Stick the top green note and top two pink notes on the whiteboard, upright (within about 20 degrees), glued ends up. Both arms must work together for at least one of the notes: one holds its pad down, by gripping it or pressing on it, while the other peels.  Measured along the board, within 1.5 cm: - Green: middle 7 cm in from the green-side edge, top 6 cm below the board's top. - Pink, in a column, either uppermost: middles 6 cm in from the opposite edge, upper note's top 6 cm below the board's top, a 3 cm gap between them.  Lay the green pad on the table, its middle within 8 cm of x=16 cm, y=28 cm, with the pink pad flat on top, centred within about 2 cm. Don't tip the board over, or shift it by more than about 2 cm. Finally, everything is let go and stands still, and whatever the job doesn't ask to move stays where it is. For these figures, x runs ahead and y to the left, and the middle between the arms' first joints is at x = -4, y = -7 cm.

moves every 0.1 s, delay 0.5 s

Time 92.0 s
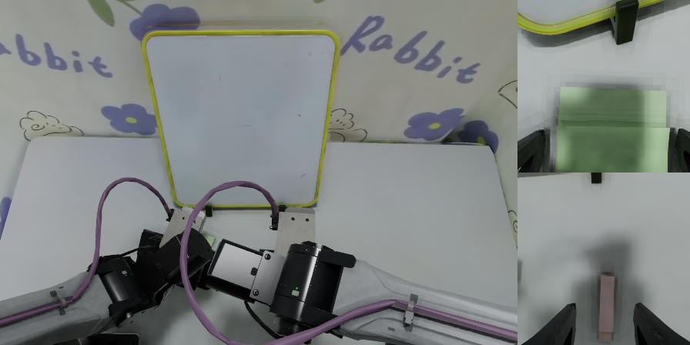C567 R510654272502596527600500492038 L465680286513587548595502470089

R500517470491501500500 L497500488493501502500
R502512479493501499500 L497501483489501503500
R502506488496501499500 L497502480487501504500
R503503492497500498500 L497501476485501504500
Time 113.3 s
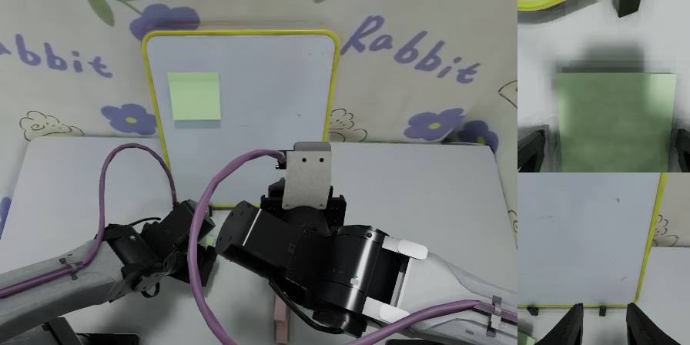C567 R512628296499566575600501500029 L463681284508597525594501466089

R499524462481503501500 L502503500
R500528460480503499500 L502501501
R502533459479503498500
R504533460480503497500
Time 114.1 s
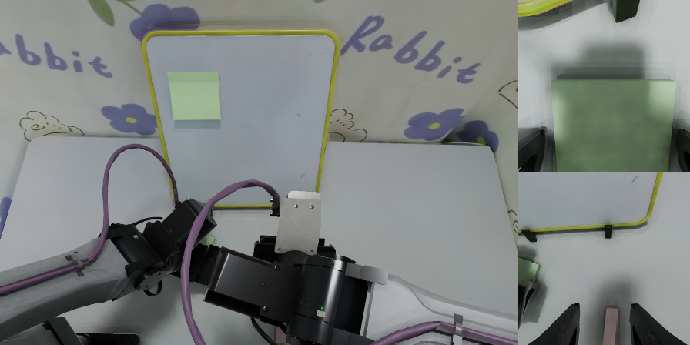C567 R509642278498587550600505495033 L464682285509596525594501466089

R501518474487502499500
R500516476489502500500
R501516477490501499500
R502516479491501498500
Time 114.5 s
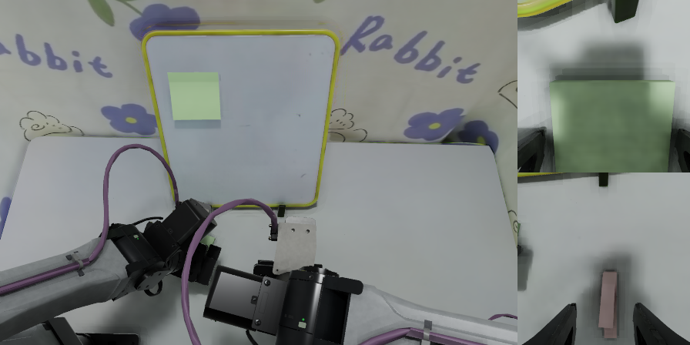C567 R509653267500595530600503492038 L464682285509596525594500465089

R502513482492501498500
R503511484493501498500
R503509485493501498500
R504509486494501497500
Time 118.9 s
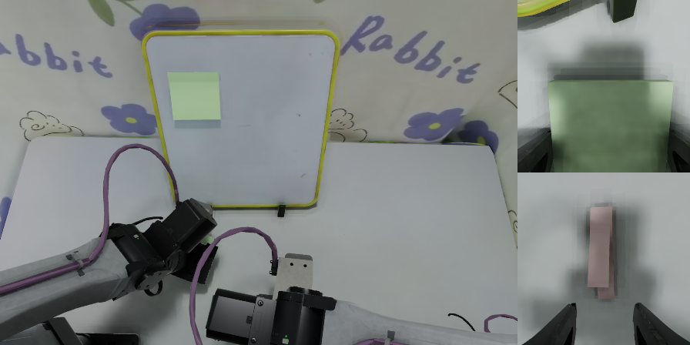C567 R509664254501600509599500489038 L464682284509597524594500465076

R499518504500503501500 L480476502
R502517503 L469484499
R504518503 L461488497
R505518503 L457493495499503502500
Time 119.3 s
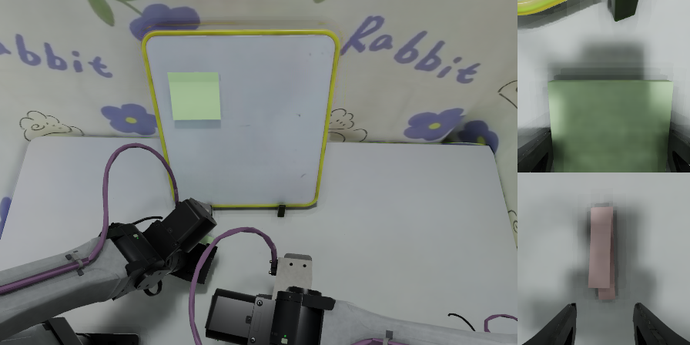C567 R508665254501600509599500489038 L463680284508597523594501466076

R505517503 L456501492498505502500
R505516504 L454506491497506502500
R505513504 L456506492497507502500
R506511503 L459504494498508501500
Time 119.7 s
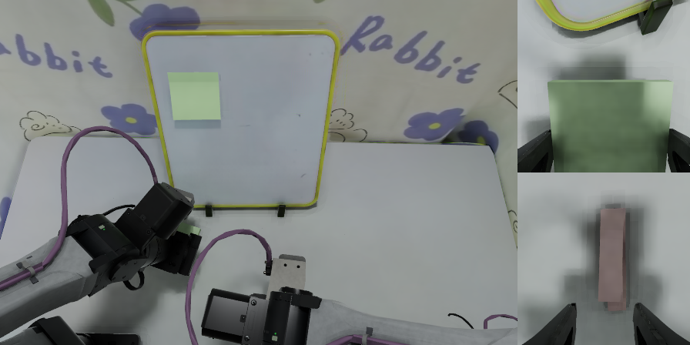C567 R507670254499600509599502488038 L455672288509596527595500470076

R506510503 L461503495499508500500
R507509502 L462504495500509499500
R508508502499502498500 L463504495500509499500
R508506502499502498500 L471504495500510499500
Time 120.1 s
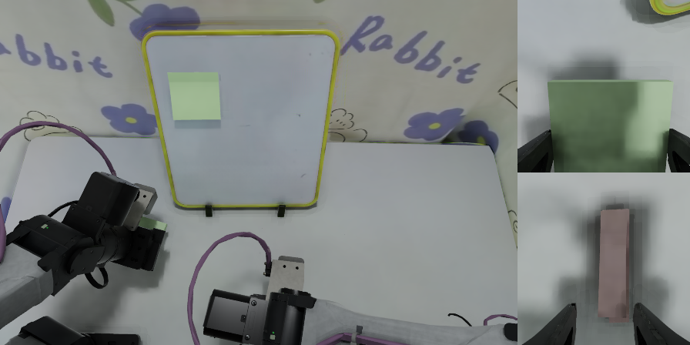C567 R506673254499600509599502487038 L439671288506596526596501472076

R508506502499502498500 L478509496500510499500
R508505502499502498500 L485512498500510498500
R508505502499502498500 L488513500501509498500
R507505501 L493514502502507498500
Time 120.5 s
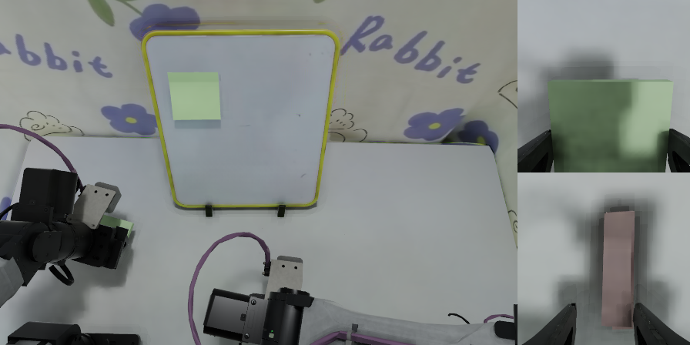C567 R506674255498600509599503487038 L425671288505597525597501474076

R505503500 L498515502503506499500
R502502499 L501514502503505499500
L502512503504504499500
L502510504504502498500
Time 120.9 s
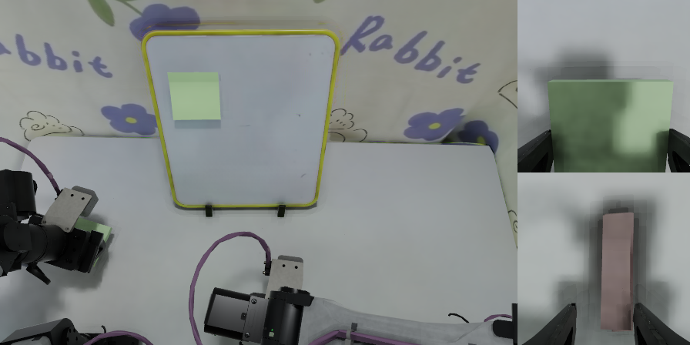C567 R507675255499600509599502486038 L415674287506597522596500470076

L503510503503502498500
L503510502503501498500
L504509502503501498500
L504508501503501498500
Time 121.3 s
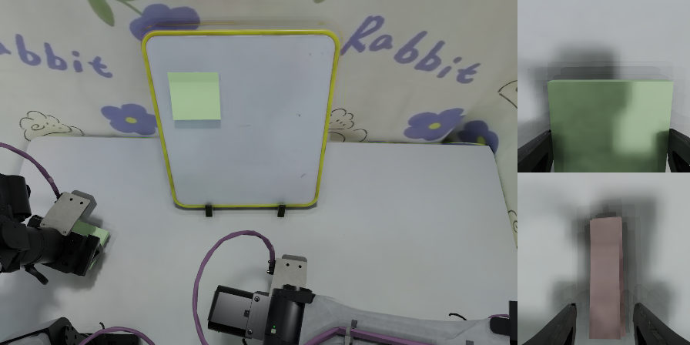C567 R508676255500600509599501486038 L413678287507597521594501467076

L504506502502501498500
L504504501
L504503501
L504502501
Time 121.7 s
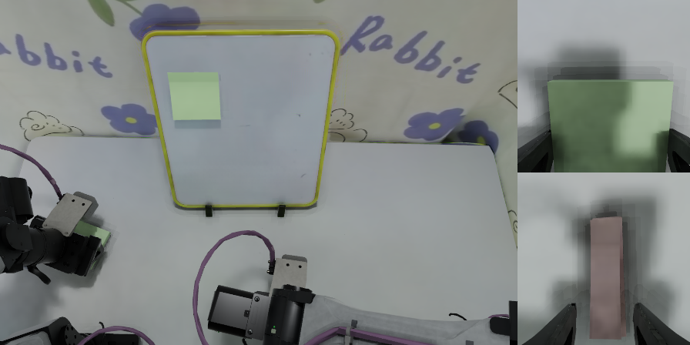C567 R508676255500600509599501485038 L413680287507597522594501466076

L504502501
L504502500
L503502499
L502501499
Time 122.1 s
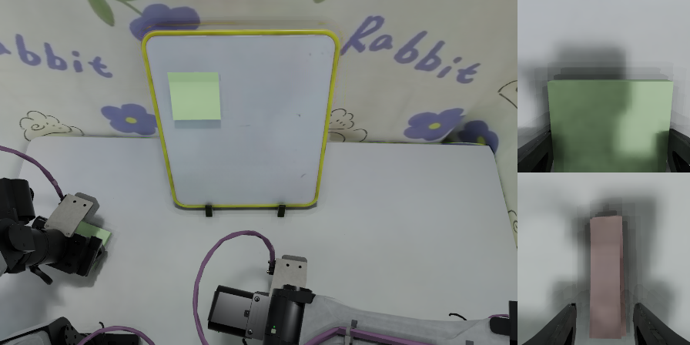C567 R508676255500600508599501485038 L413681287507597522594501466076

hold
hold
hold
R500500500500500500495 L500500500500500500515
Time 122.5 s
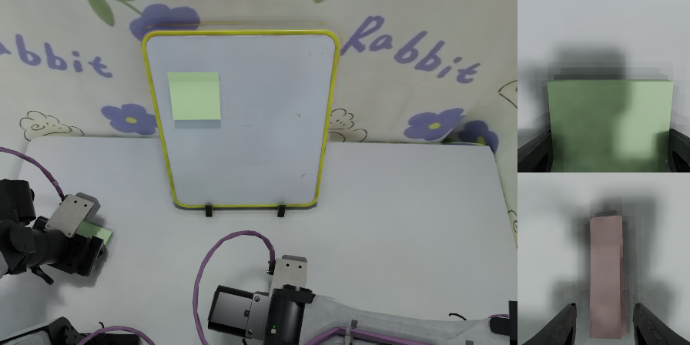C567 R508676255500600508599501485038 L413682287508597523594500466076

R500500500500500500495 L500500500500500500515
R500500500500500500495 L500500500500500500510
R500500500500500500495
R500500500500500500495
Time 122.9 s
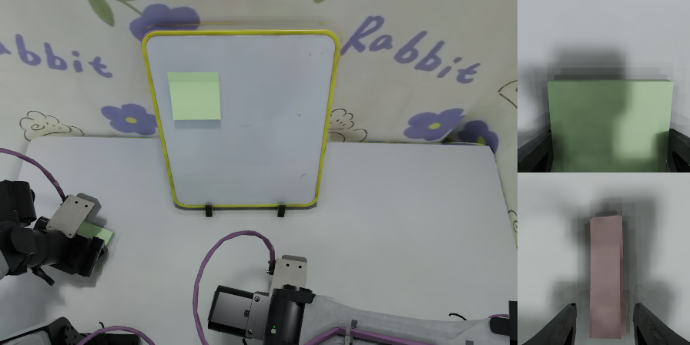C567 R508676255500600508599501485038 L414682287509597524594500465076

R500500500500500500495
R500500500500500500495
R500500500500500500495
R500500500500500500495
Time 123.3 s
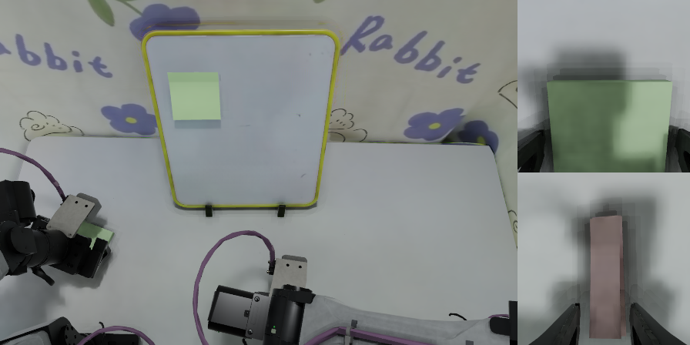C567 R508676255500600508599501485032 L414682288509597524594500465089

R500500500500500500495
R500500500500500500495
R500500500500500500495
R500500500500500500495
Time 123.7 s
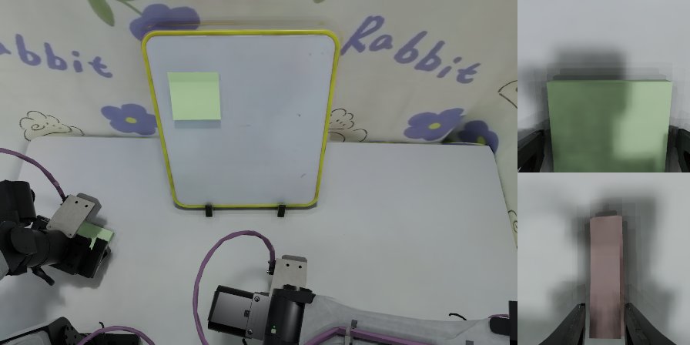C567 R508676255500600508599501485024 L414682288509597524594500465089

R500500500500500500495
R500500500500500500495
R500500500500500500509
hold
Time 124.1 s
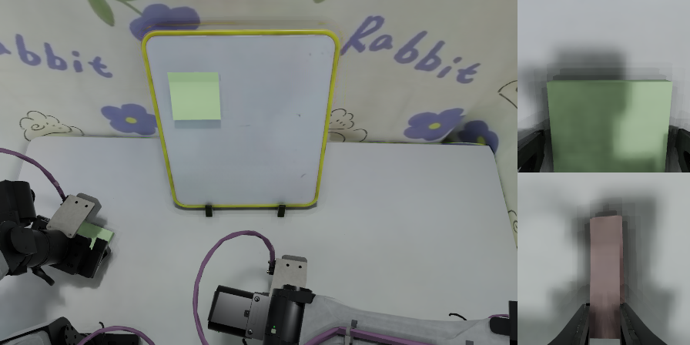C567 R508676255500600508599501485018 L414682288509597524594500465089

hold
hold
R501489504 L499487497
R501479507 L498475495
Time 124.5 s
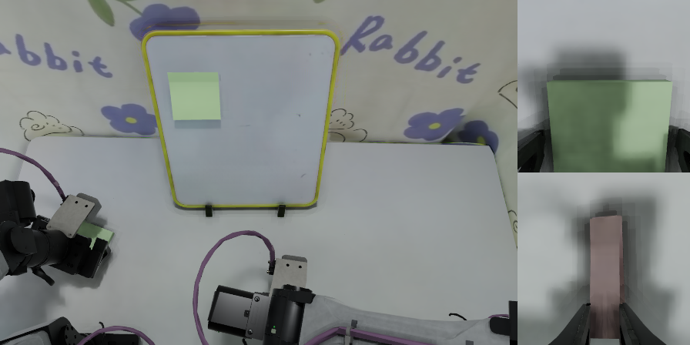C567 R508676255500600508599501485018 L414682288509597524594500465089

R502468511 L497462495
R499458512 L498455496
R500451514501498502500 L500463495
R502448515501497501500 L503473492495500498500
R505450515501497500500 L504482490495500498500
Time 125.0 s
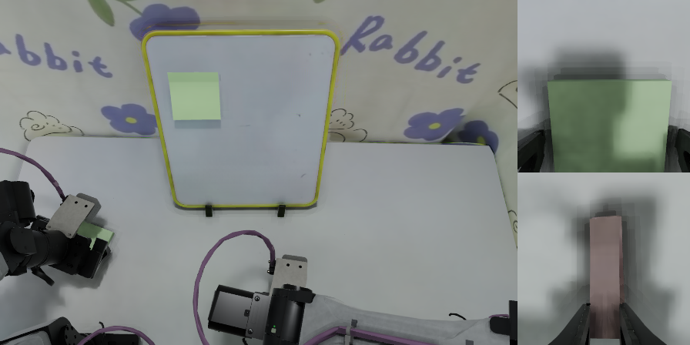C567 R508676255501600508599500485018 L414681287509597524594500465089

R507453520506496499500 L503488493496500498500
R510456525512495498500 L501491496
R510464523513495497500 L500493499
R509466530519495497500 L500494501
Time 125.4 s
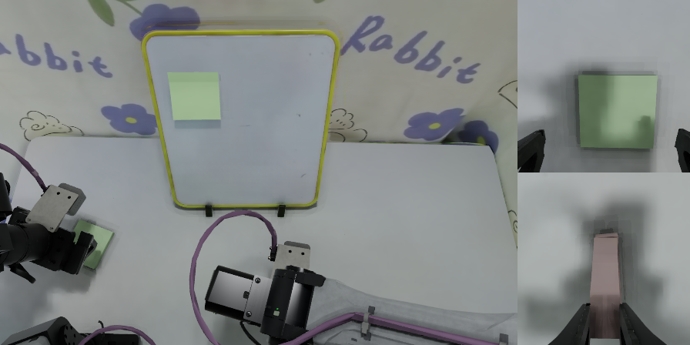C567 R508666260500600508598501483018 L412669288507596528594503466089

R507467535524495498500 L500493503
R506465542529495498500 L500493503
R505461546532495500500 L500494503
R503459550533496500500 L500496502
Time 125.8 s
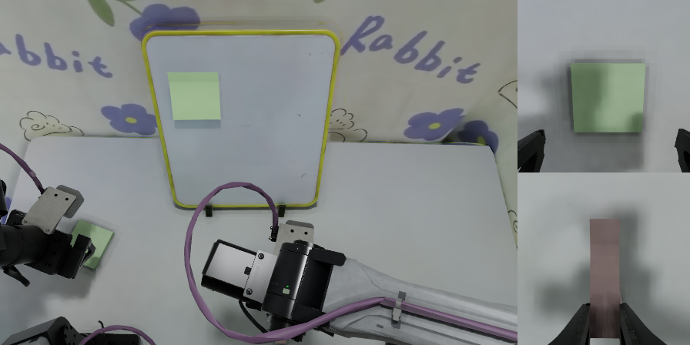C567 R508654266500599514599502484018 L413667285509597523594500466089

R501458552534496501500
R502460554534496500500
R502461554534496500500
R502468541527496500500
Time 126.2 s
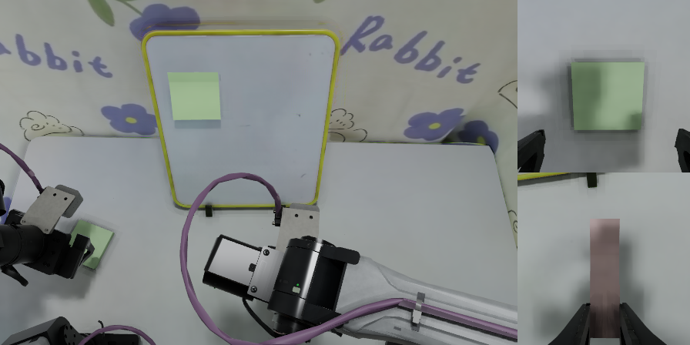C567 R511649274503595530599500488018 L413666286509597523594500466089

R501466541526496500500
R499464543527496500500
R500467538524497501500
R500465541526498501500
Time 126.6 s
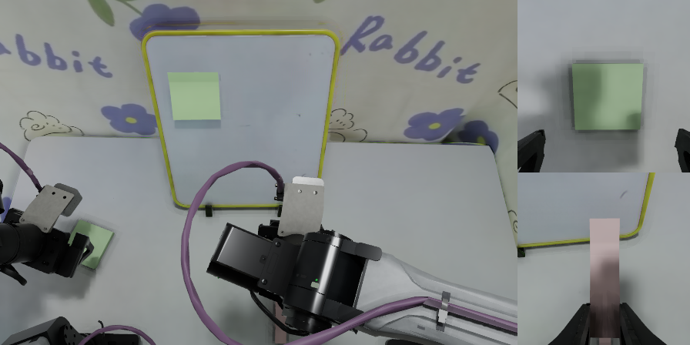C567 R512641287503584555600502492018 L413665286509597523594500465089

R498463542527497501500
R498463540525498502500
R498462538524498502500
R496461534522498503500
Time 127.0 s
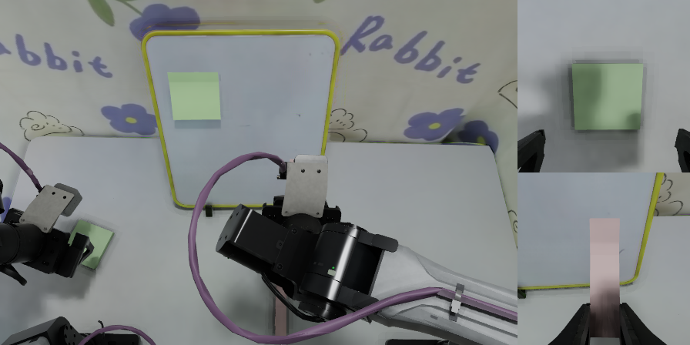C567 R513637298502571571600501496018 L413665286509597523594499465089

R497463530520498504500
R497465526518499504500
R497468519516499504500
R498469516514500504500
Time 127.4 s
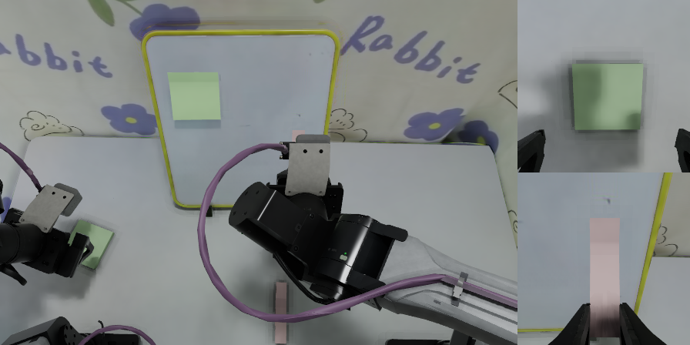C567 R514634309502557582600499499018 L413665286509597523594500465089

R499472514513500504500
R500473514512500504500
R500476513511501504500
R500476512511501504500
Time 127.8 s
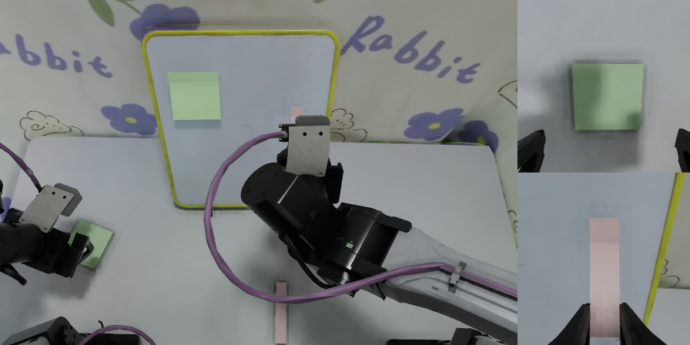C567 R514630317500546589600498501018 L413665286509597523594500465089

R499477511510500504500
R500480509508501503500
R500482506507501503500
R499484504506501503500
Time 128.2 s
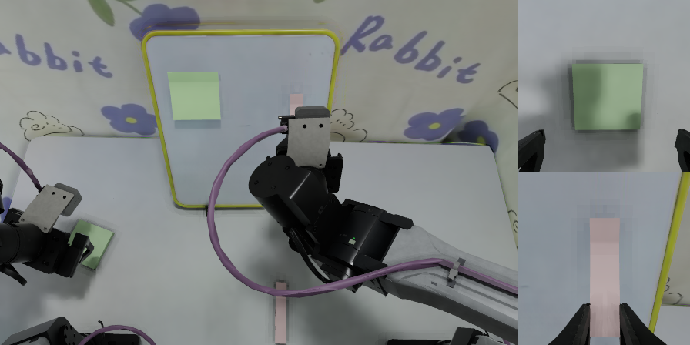C567 R514627320498540592600498503018 L413665286509597523594500465089

R499485503505501503500
R499486503505501503500
R500487503505501503500
R500488502504501503500
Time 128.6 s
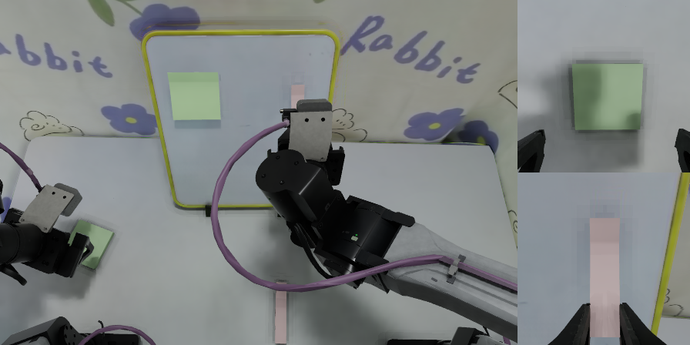C567 R514625323498536593600498503018 L413665286509597524594500465089

R500490502503501502500
R501493501
R501495500
R500496500
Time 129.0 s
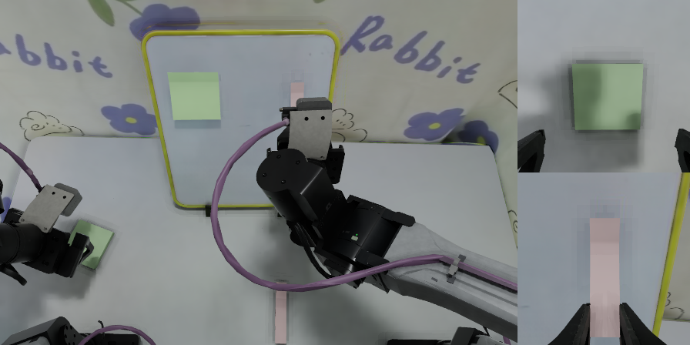C567 R514624323498534594600499503018 L413665286509597524594500465089

R500496500
R500496500
R500497500
R500497500
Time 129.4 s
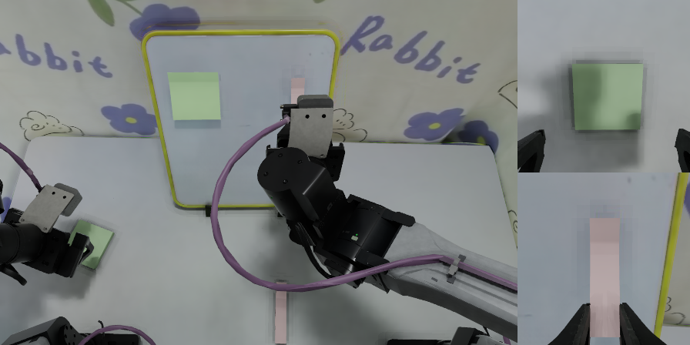C567 R514622324498531595600500502018 L413665286509597524594500465089

hold
hold
hold
hold
R499502505499499501500
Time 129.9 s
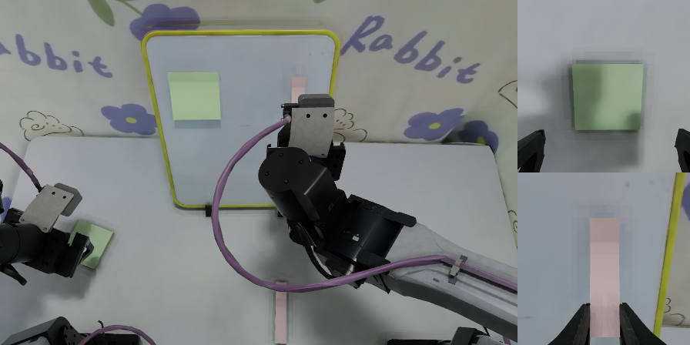C567 R514622324498531595600500502018 L413665286509597524594500465089

R498503509
R497504511
R494505509498498501500
R492508509498497501500
R491511509498497500500
R492512508498497500500
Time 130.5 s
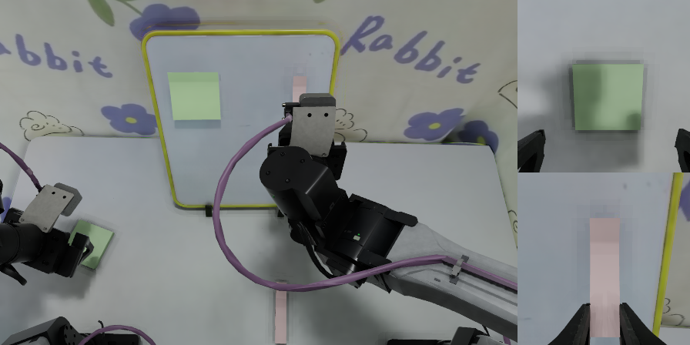C567 R515622325499531595600501501018 L413665286509597524594500465089

R492511507499497500500
R492510508499497500500
R492509506
R492510504
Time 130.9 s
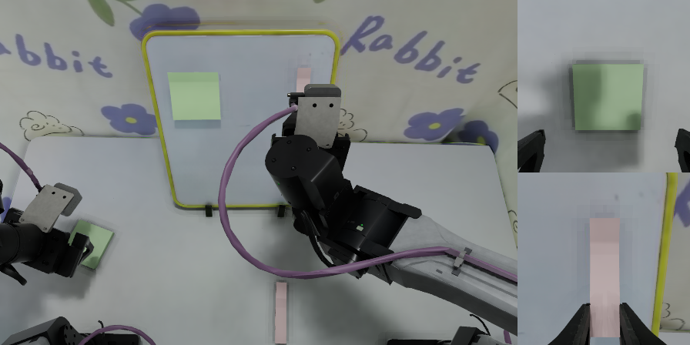C567 R516621327499531595600502501018 L413665286509597524594500465089

R492508503
R493507502
R493507502
R494506502
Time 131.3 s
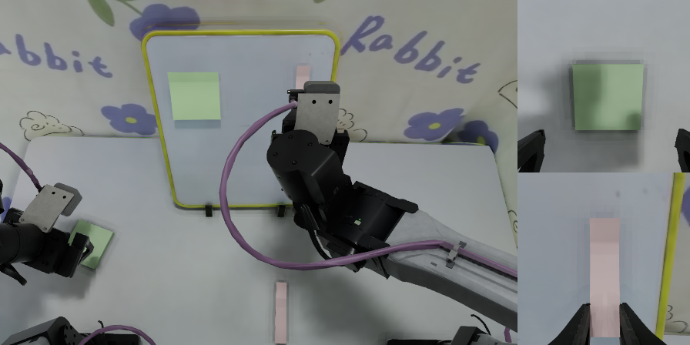C567 R516622329498531595600503501018 L413665286509597524594500465089

R496504501
R497503500
R498502500
hold
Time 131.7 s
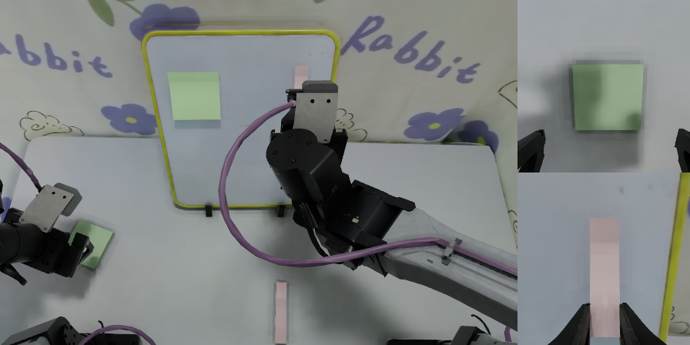C567 R515623329497532595600502502018 L413665286509597524594500465089

hold
hold
hold
hold
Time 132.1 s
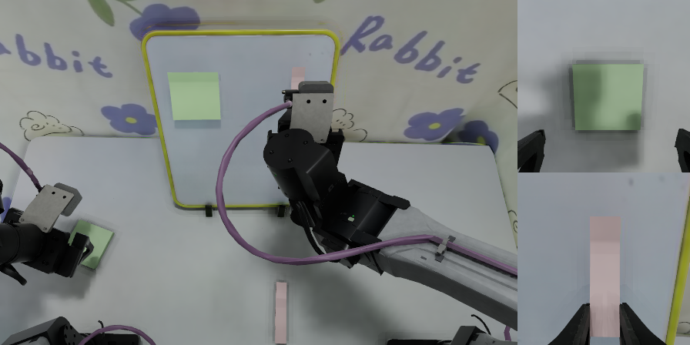C567 R514624330497532595600502503018 L413665286509597524594500465089

R501500500500501500520
R501500500500501500520
R501500500500501500511
hold
hold
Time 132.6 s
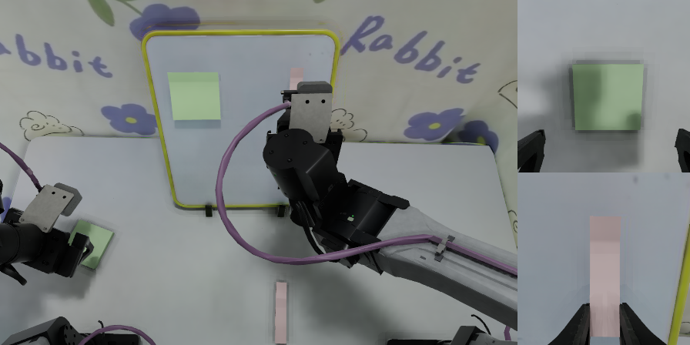C567 R513624330496532595600502503018 L413665286509597524594500465089

hold
R499495489500500500500
R498490479
R499489466498500500500
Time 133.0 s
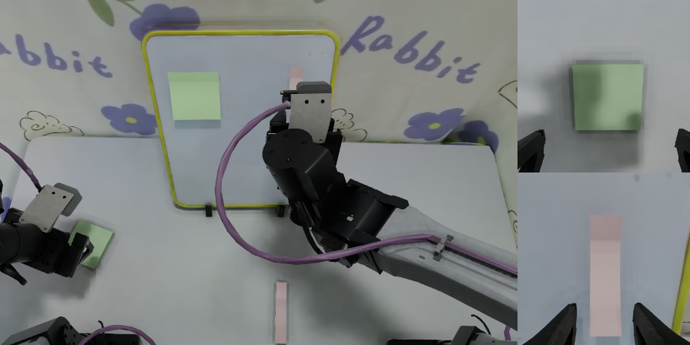C567 R513624330496532595600502504037 L413665286509597524594500465089

R501486455496500501500
R505487456495501502500
R508500457490503501500
R508514459486504499500
R508522462484504498500
R510526460482504498500
